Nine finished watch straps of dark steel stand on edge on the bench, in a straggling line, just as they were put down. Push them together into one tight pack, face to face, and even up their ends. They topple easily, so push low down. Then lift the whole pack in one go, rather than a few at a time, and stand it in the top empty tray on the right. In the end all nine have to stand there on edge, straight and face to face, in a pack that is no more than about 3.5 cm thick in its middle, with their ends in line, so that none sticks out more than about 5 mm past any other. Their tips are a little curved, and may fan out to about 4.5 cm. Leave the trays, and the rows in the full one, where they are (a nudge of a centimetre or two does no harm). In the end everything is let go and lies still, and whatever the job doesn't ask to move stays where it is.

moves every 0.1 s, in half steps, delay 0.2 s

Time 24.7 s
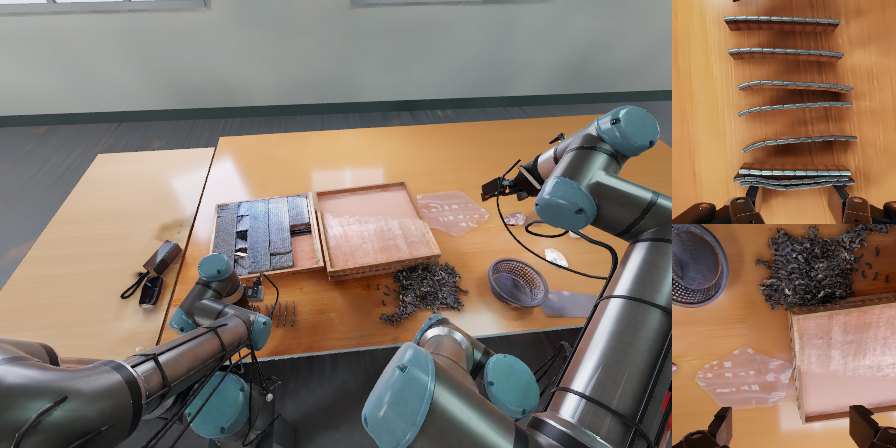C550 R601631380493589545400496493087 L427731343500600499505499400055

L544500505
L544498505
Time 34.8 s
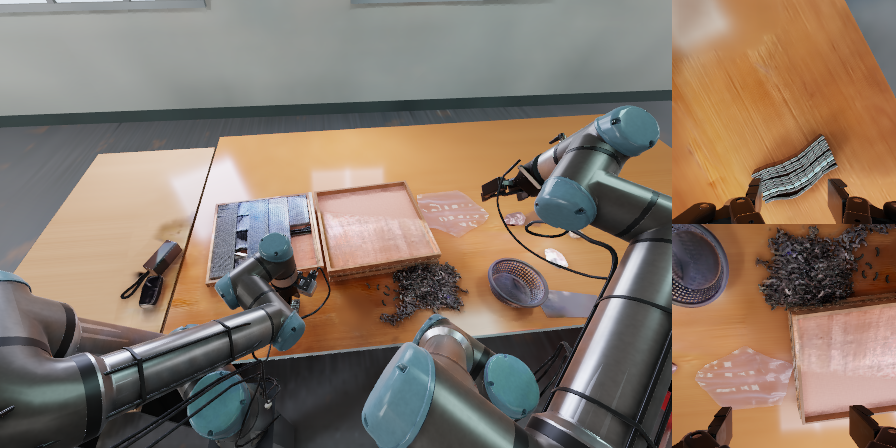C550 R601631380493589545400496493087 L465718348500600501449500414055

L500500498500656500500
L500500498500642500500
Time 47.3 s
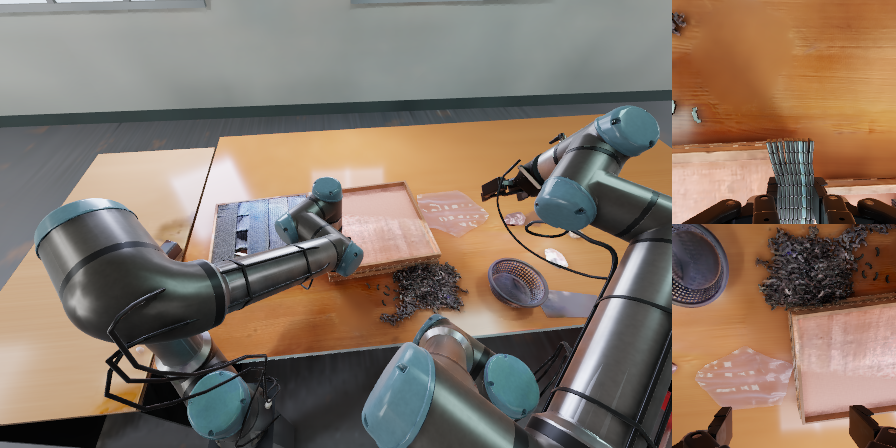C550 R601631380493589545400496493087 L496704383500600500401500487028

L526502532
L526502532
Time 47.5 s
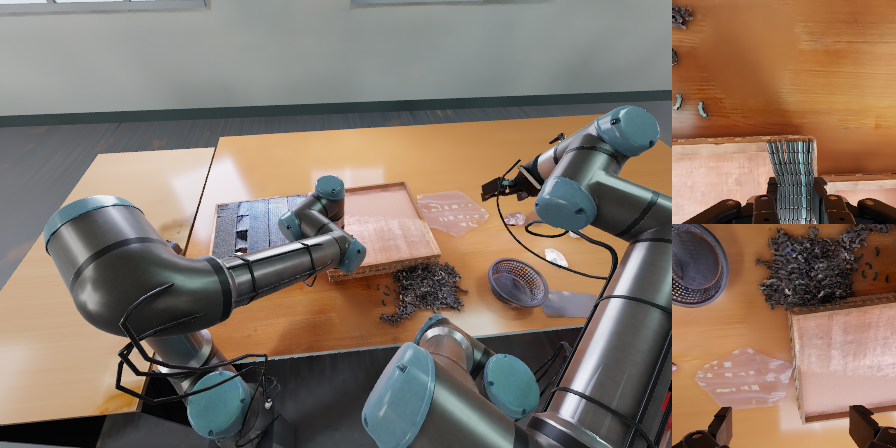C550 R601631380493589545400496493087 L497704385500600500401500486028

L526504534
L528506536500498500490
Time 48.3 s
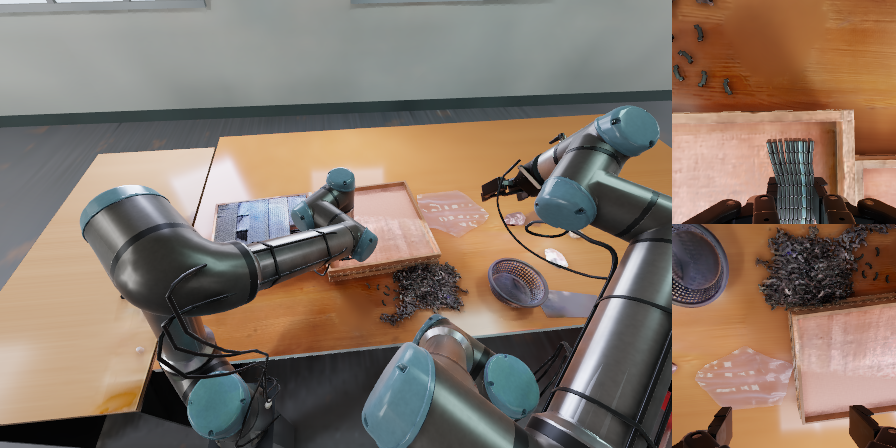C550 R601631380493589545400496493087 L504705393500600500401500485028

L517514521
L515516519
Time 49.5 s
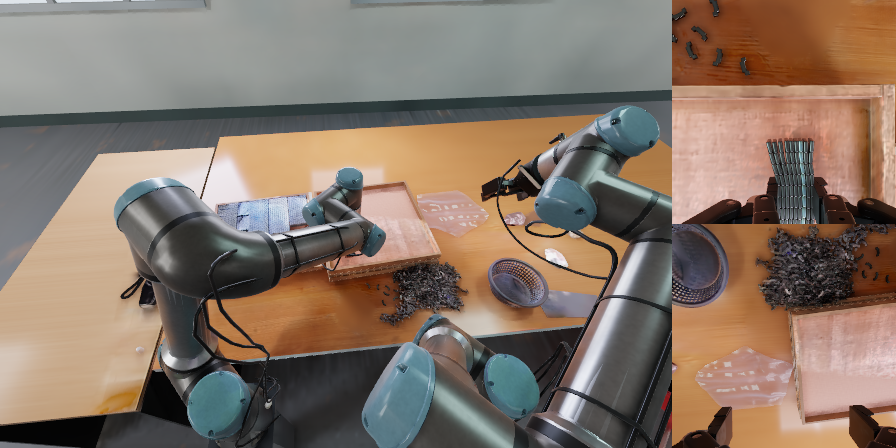C550 R601631380493589545400496493087 L509710399500600500401500483028

L502510506
L502510504
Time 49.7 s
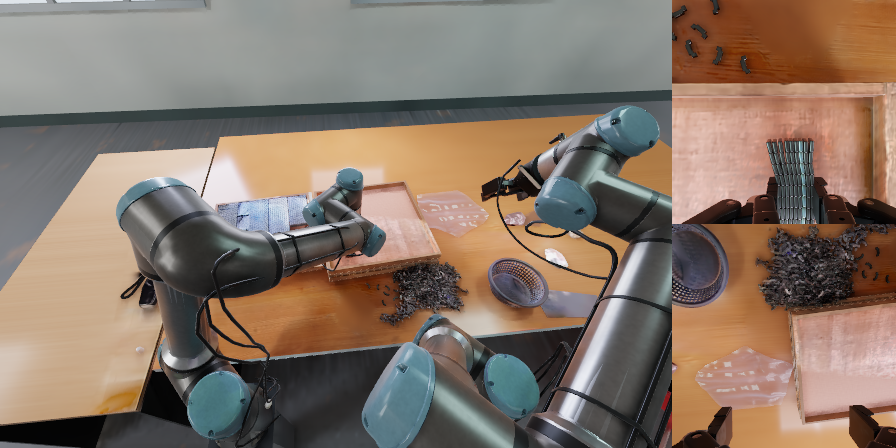C550 R601631380493589545400496493087 L510711399500600500401500483028

L500510504
L500510502
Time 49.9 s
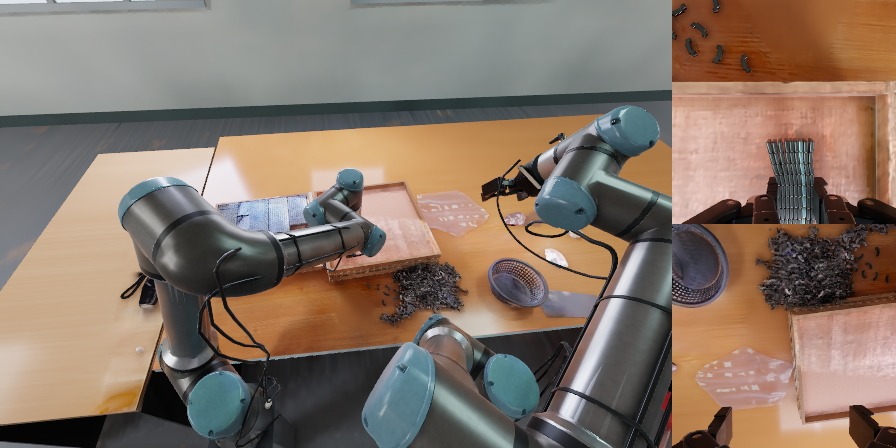C550 R601631380493589545400496493087 L510712399500600500401500483028

L500510502
L498510502
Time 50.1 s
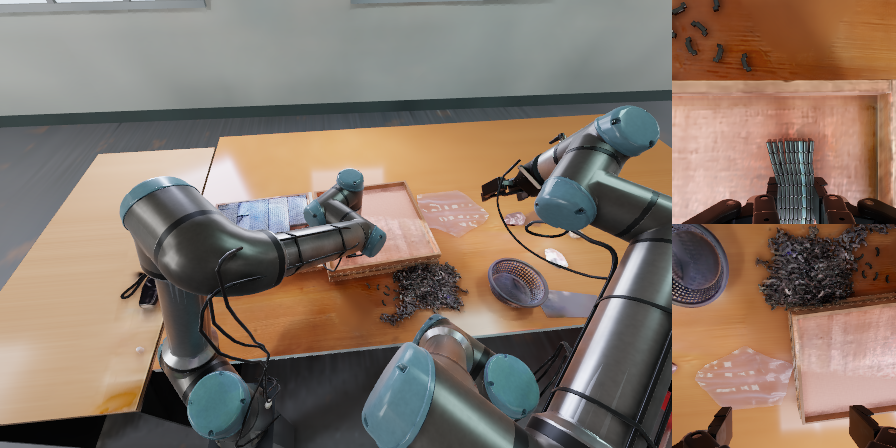C550 R601631380493589545400496493087 L510712399500600500401500483028

L498510502
L498512500
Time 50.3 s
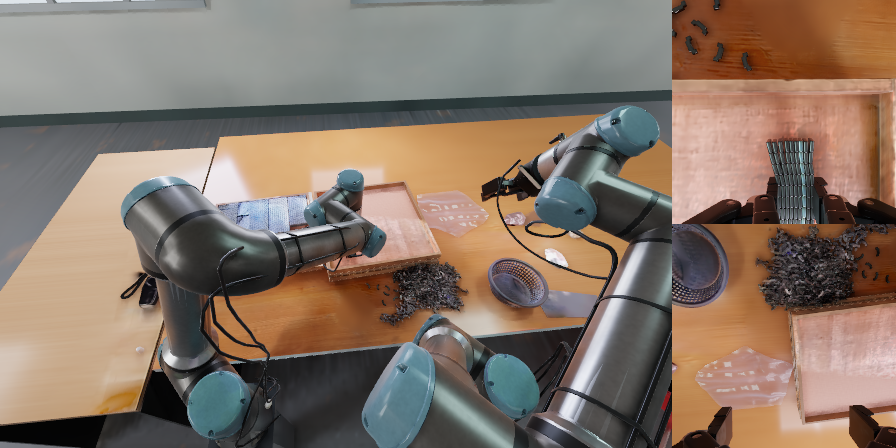C550 R601631380493589545400496493087 L510712400500600500401500483028

L498512500
L496512500
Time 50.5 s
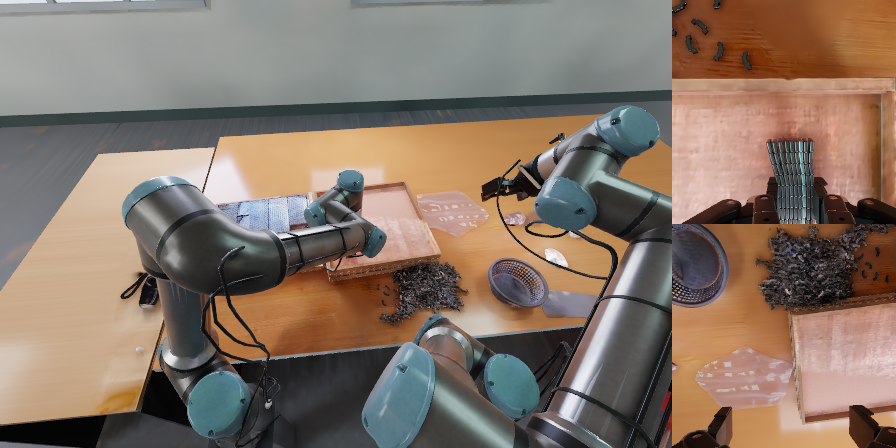C550 R601631380493589545400496493087 L510713400500600500401500483028

L498512500
L496510500
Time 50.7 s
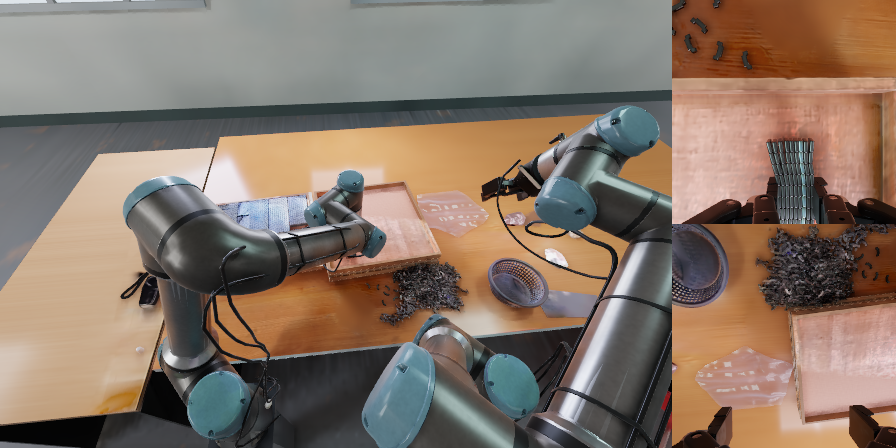C550 R601631380493589545400496493087 L510713400500600500401500483028

L498508500
L496506500
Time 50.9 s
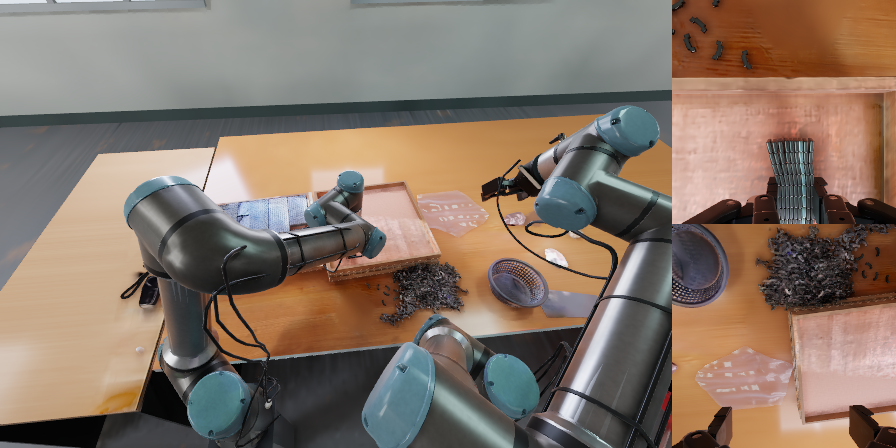C550 R601631380493589545400496493087 L510714400500600500401500483028

L496504500
L496504500
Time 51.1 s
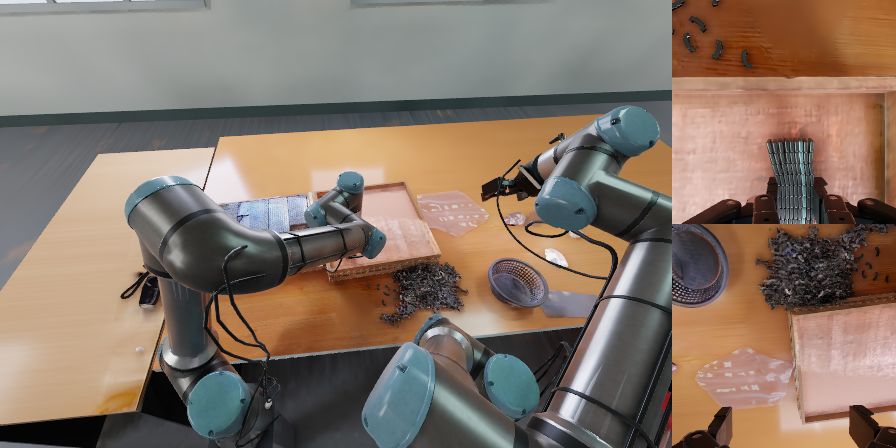C550 R601631380493589545400496493087 L510714400500600500401500483028

L498504500
L498502500
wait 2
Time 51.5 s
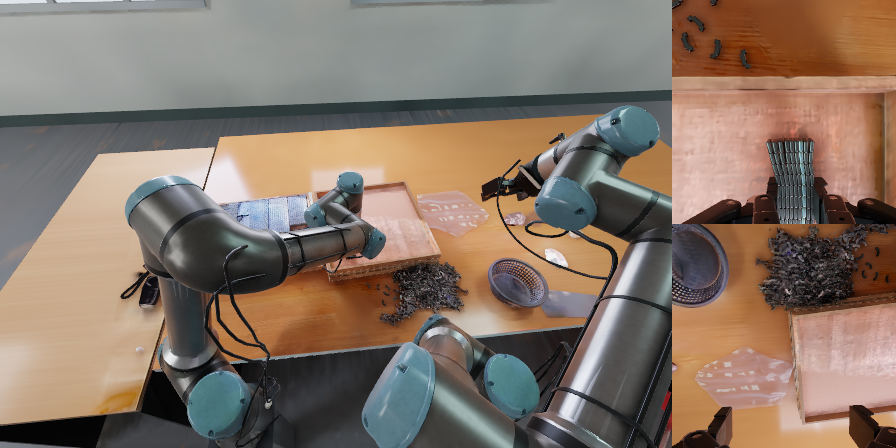C550 R601631380493589545400496493087 L510714400500600500401500483028

hold
L500500500500500500520
L500500500500500500520
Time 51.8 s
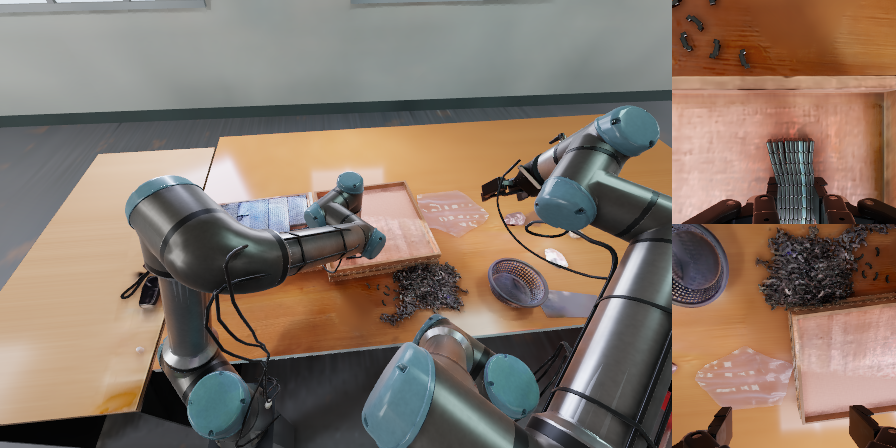C550 R601631380493589545400496493087 L510715400500600500401500483028

L500500500500500500520
L500500500500500500520
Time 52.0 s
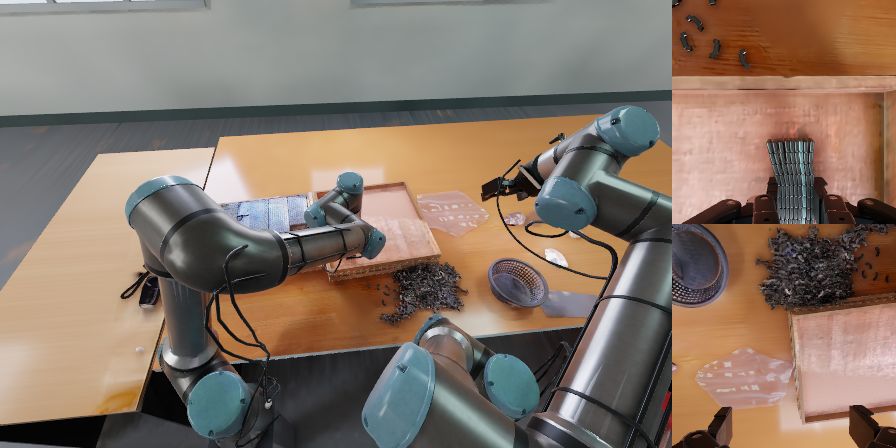C550 R601631380493589545400496493087 L510715400500600500401500483028

L500500500500500498515
hold
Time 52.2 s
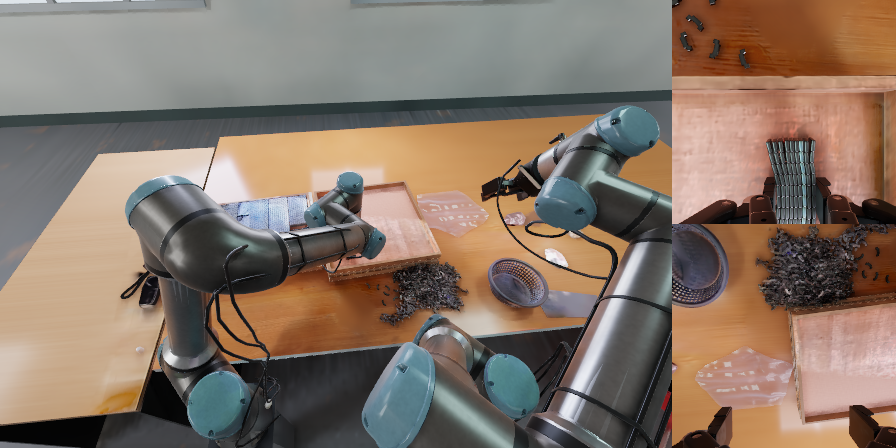C550 R601631380493589545400496493087 L510715400500600500401500483048

hold
hold
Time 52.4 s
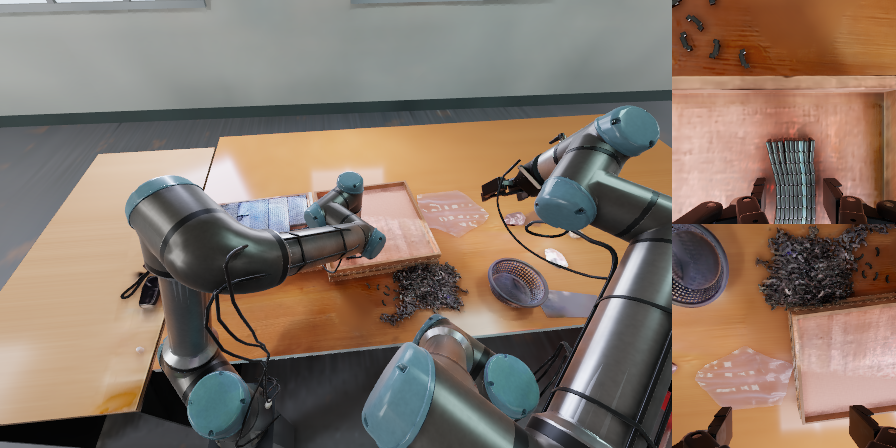C550 R601631380493589545400496493087 L510715400500600500401500483048

hold
hold
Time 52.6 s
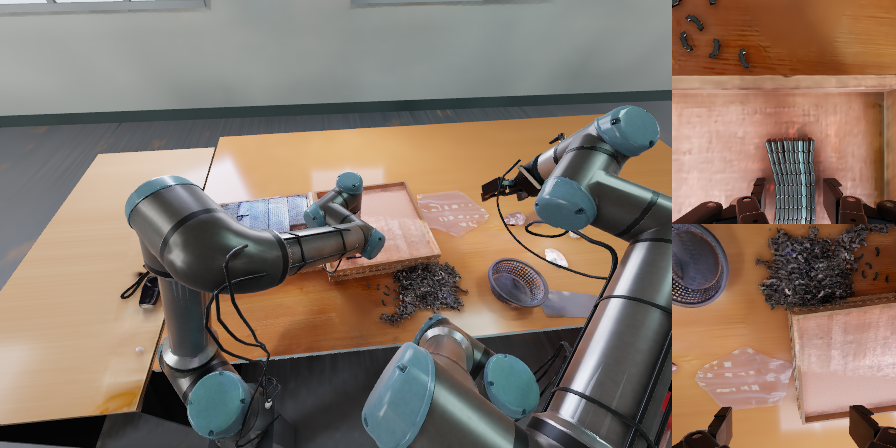C550 R601631380493589545400496493087 L510715400500600500401500483048

hold
hold
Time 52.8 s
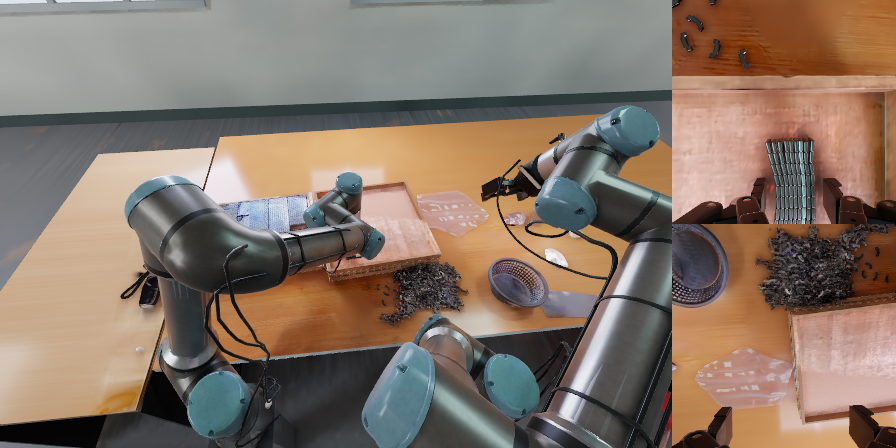C550 R601631380493589545400496493087 L510714400501600500401501483048

L500488500
L500480500
L500468500
L502460502
L502454502
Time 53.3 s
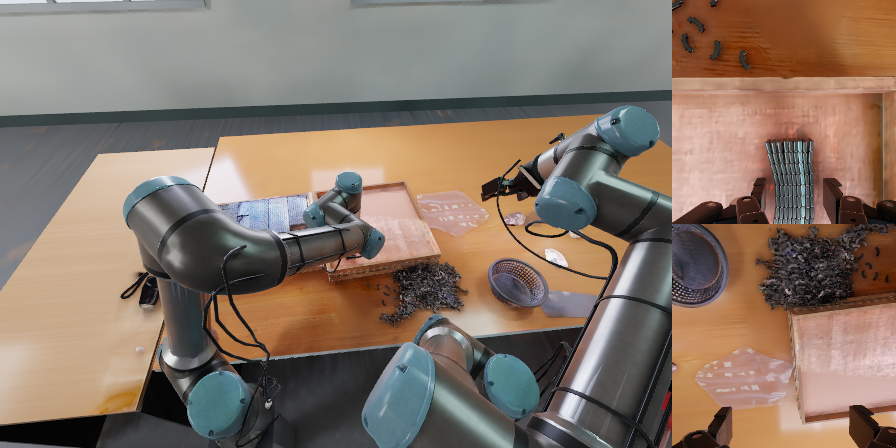C550 R601631380493589545400496493087 L510713400500600500401500483048

L502452502
L500460502
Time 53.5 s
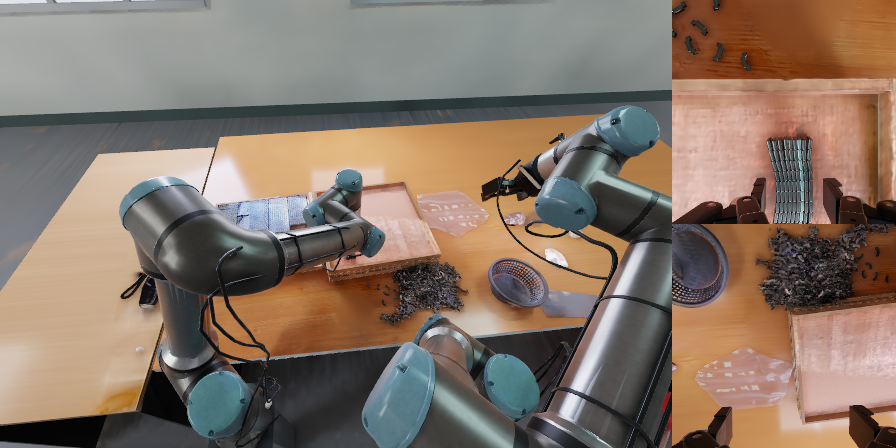C550 R601631380493589545400496493087 L510711400500600500401500483048

L500460500
L500458500
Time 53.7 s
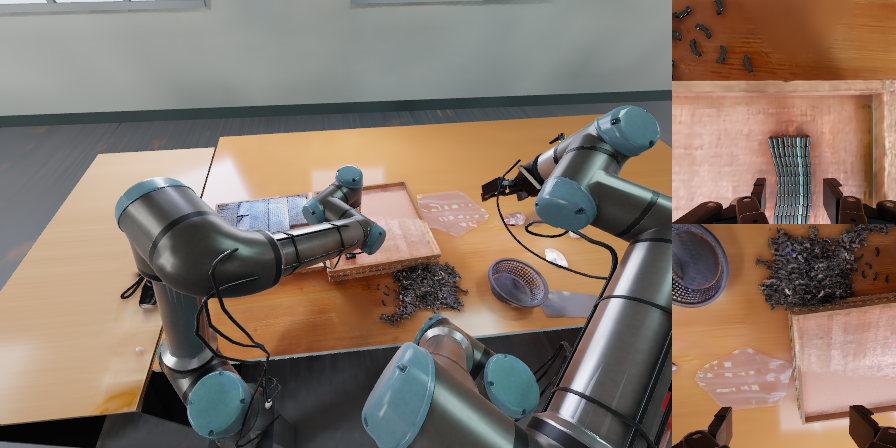C550 R601631380493589545400496493087 L510709400500600500401500483048

L500456500
L500452500
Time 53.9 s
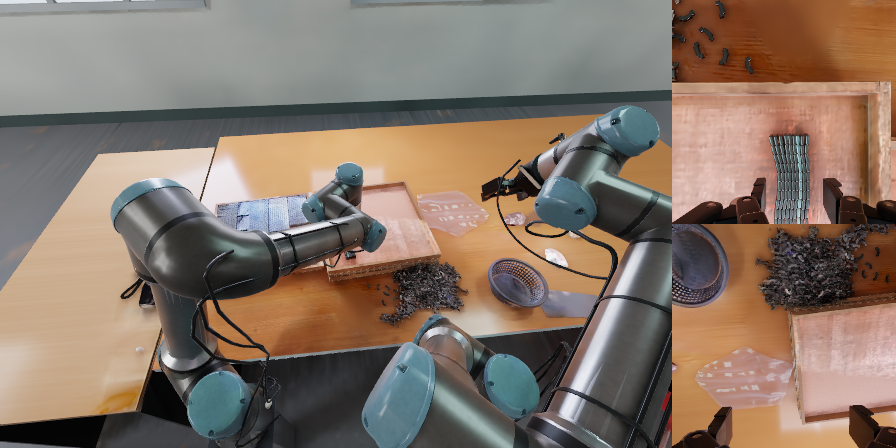C550 R601631380493589545400496493087 L510706400500600500401500483048

L502450502
L502452502
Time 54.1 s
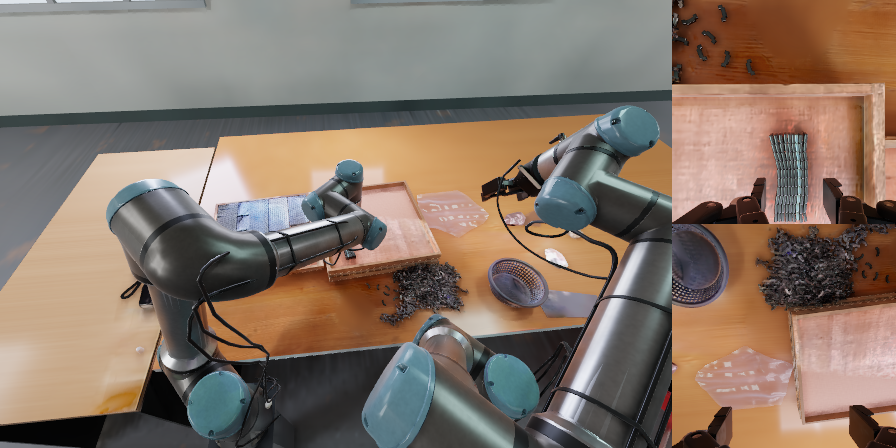C550 R601631380493589545400496493087 L510704400500600500401500483048

L502452502
L500452500
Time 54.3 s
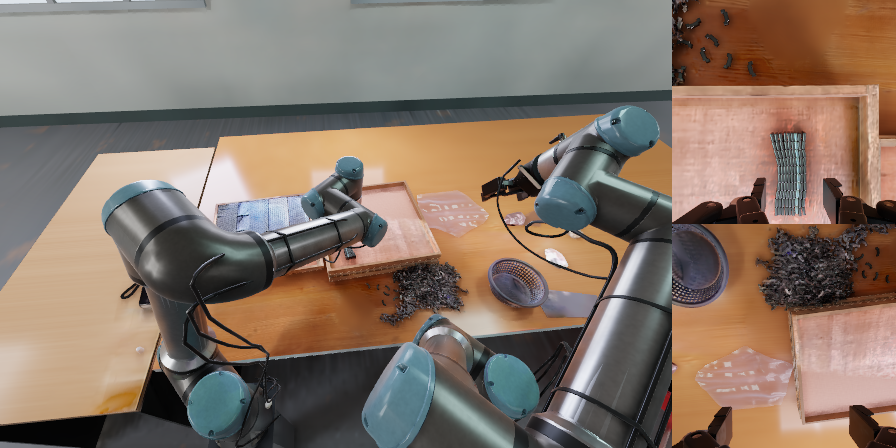C550 R601631380493589545400496493087 L510700400500600500401500483048

L500450500
L500450500
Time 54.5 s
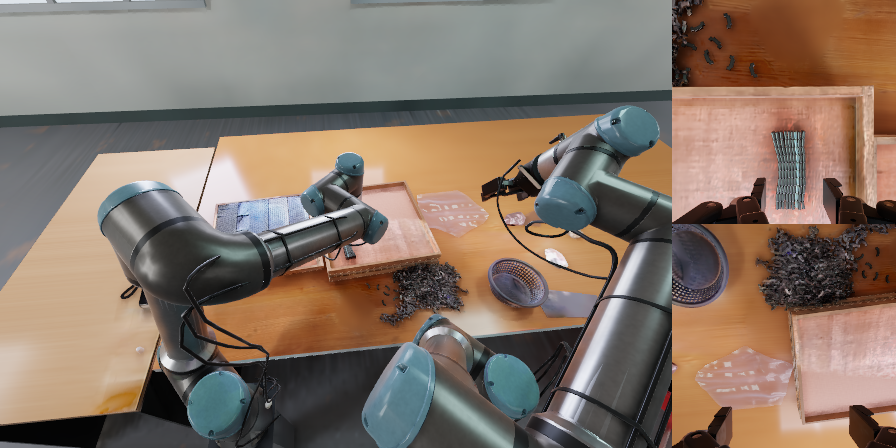C550 R601631380493589545400496493087 L510697400500600500401500483048

L500450500
L500462502
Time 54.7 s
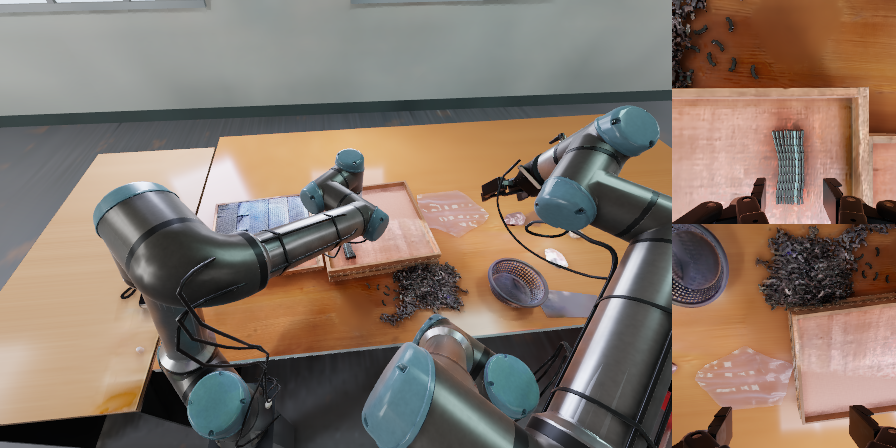C550 R601631380493589545400496493087 L510695400500600500401500483048

L502474502
L502484502
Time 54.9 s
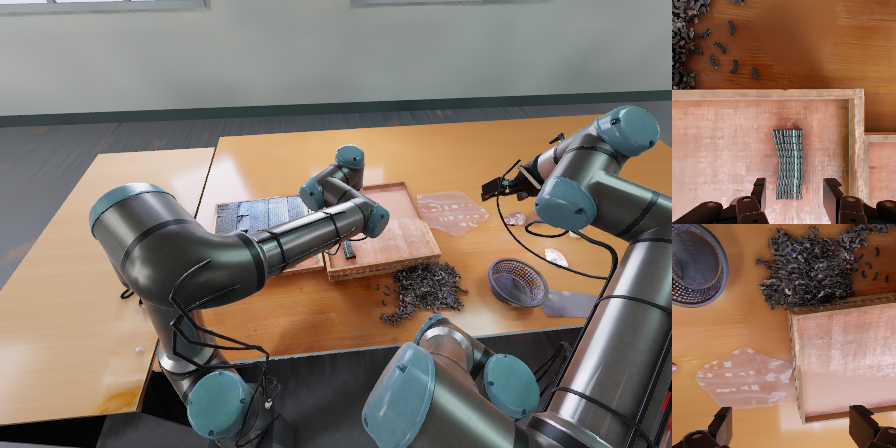C550 R601631380493589545400496493087 L510692400500600500401500483048

L502492502
L500494500
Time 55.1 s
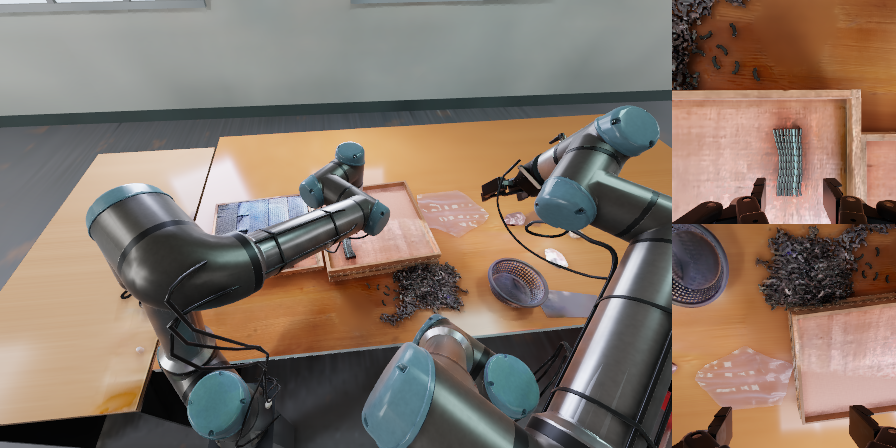C550 R601631380493589545400496493087 L510690400500600500401500483048

hold
hold
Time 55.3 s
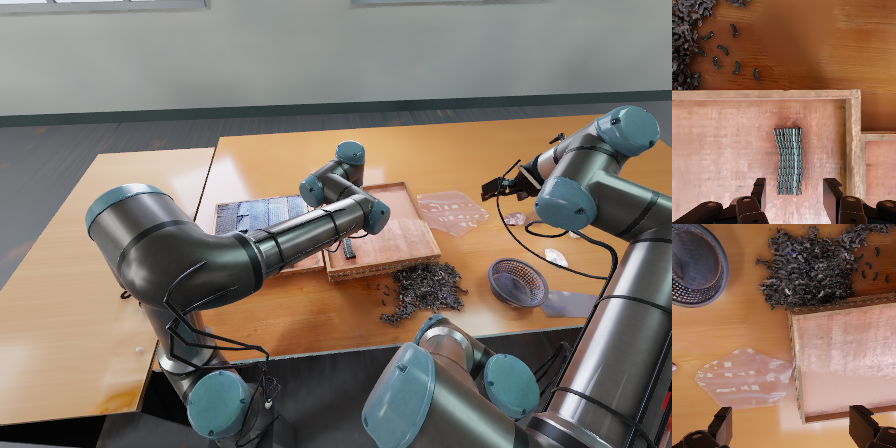C550 R601631380493589545400496493087 L510690400500600500401500483048

hold
hold
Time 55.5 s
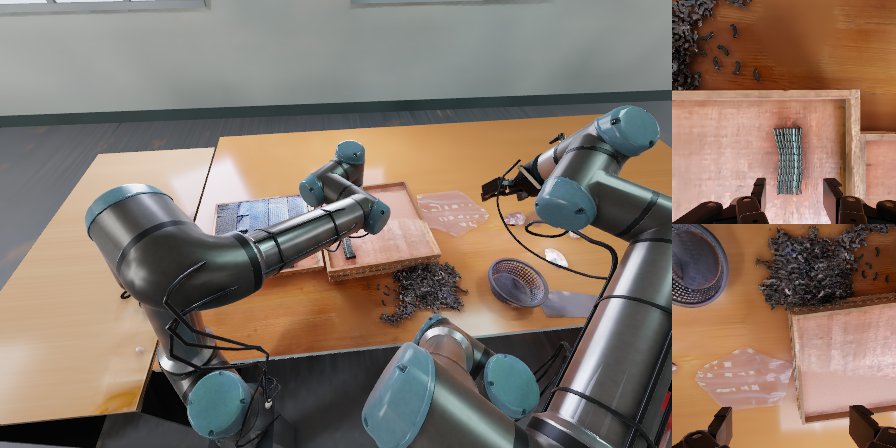C550 R601631380493589545400496493087 L510690400500600500401500483048

hold
hold
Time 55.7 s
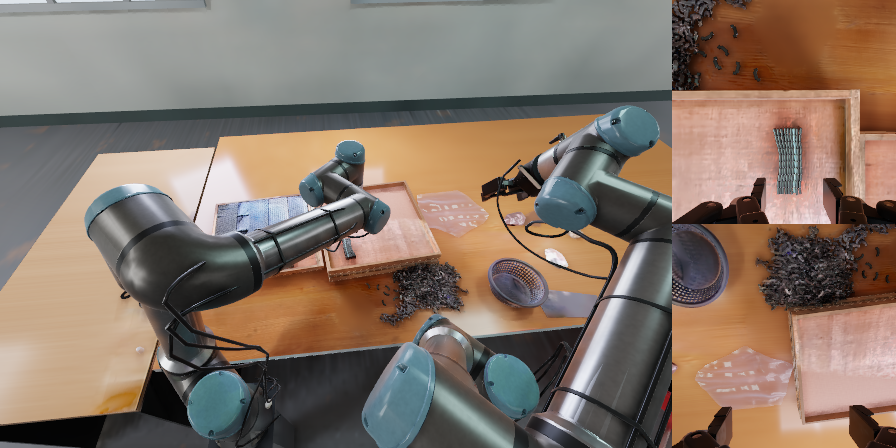C550 R601631380493589545400496493087 L510689400500600500401500483048

hold
hold
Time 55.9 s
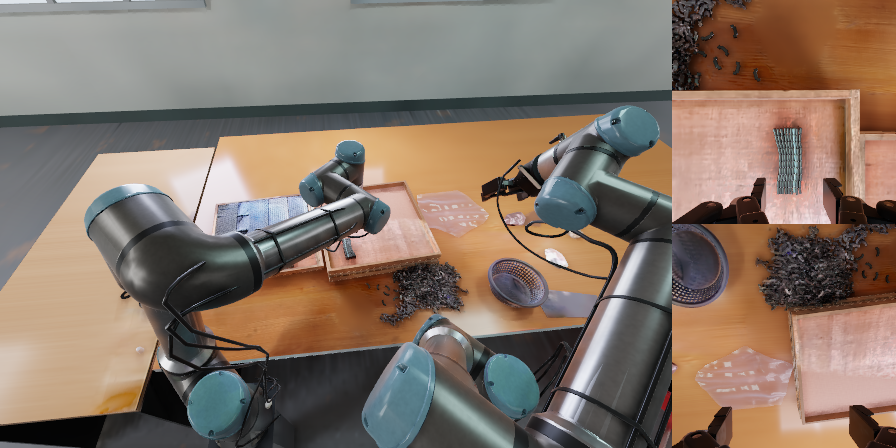C550 R601631380493589545400496493087 L510689400500600500401500483048

hold
hold
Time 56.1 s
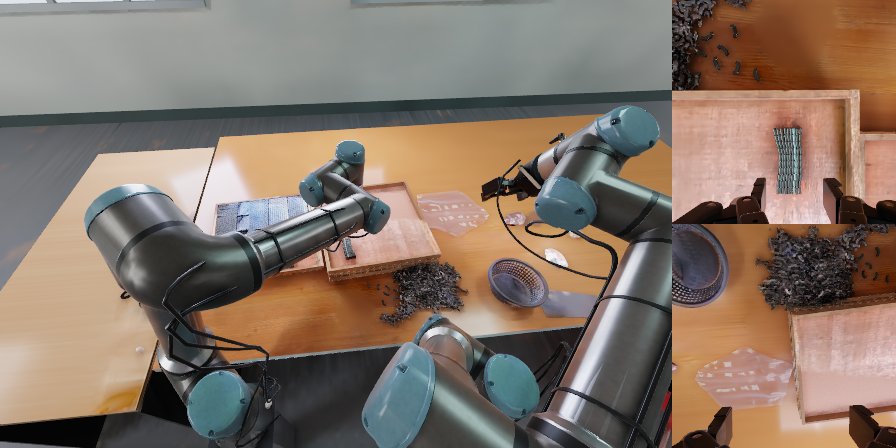C550 R601631380493589545400496493087 L510689400500600500401500483048

hold
hold
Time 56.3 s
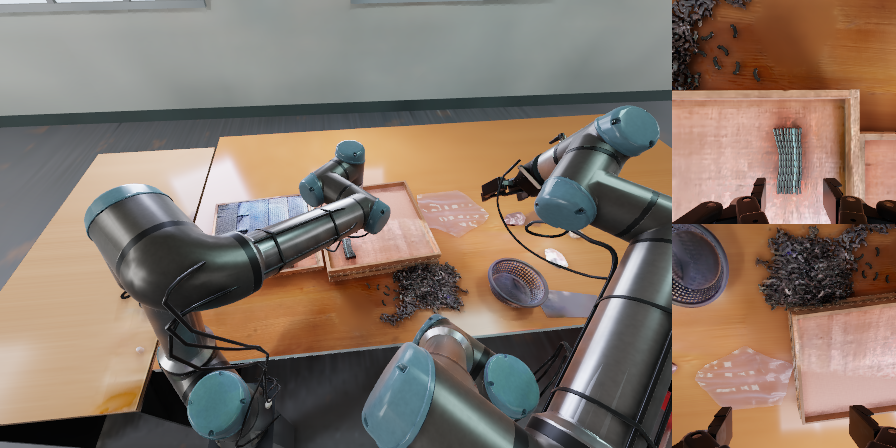C550 R601631380493589545400496493087 L510689400500600500401500483048

hold
hold
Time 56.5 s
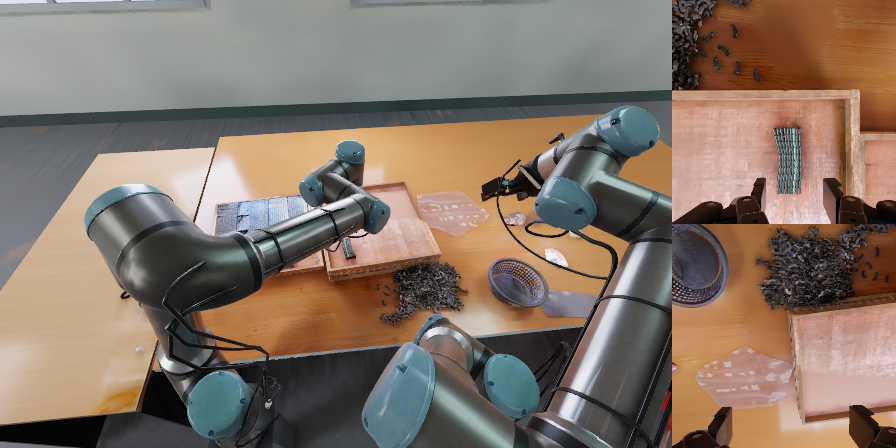C550 R601631380493589545400496493087 L510689400500600500401500483048

hold
hold
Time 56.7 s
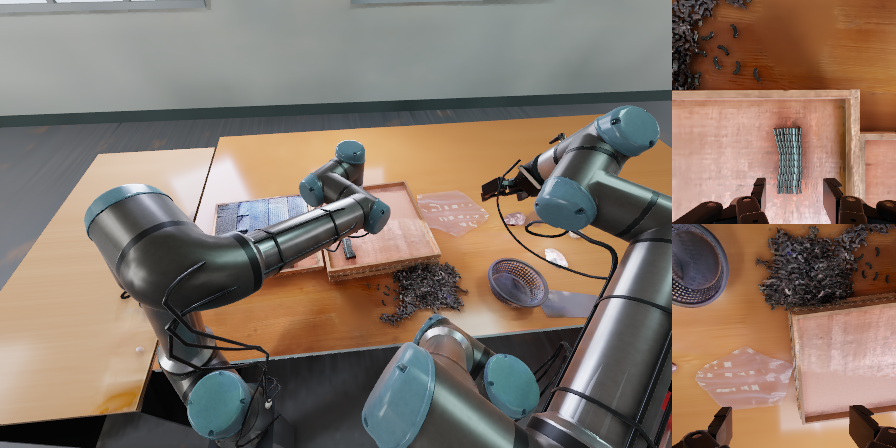C550 R601631380493589545400496493087 L510689400500600500401500483048

done
